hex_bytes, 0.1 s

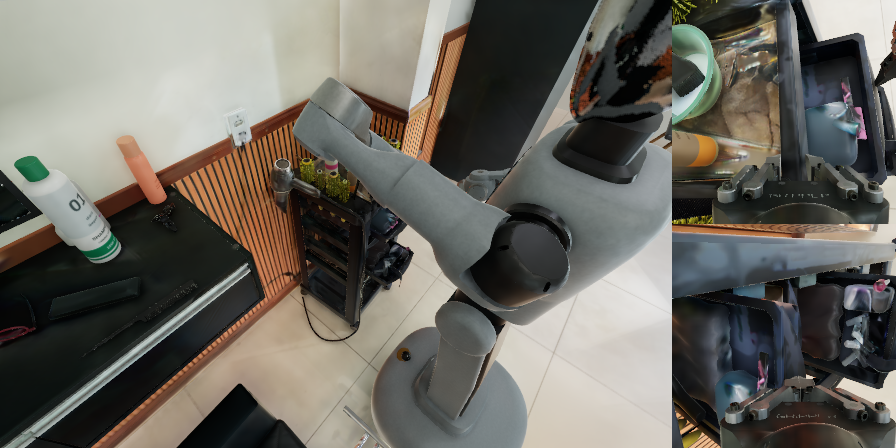R 294 885 834, -62 77 16, 63 60 -49, 0. L 146 766 811, -1 88 47, 70 34 -63, 25. Camera 785, 0 74 68, 100 -1 0

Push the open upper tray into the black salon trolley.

81A77D8678547FC7E9FFF800800800800800800CBD
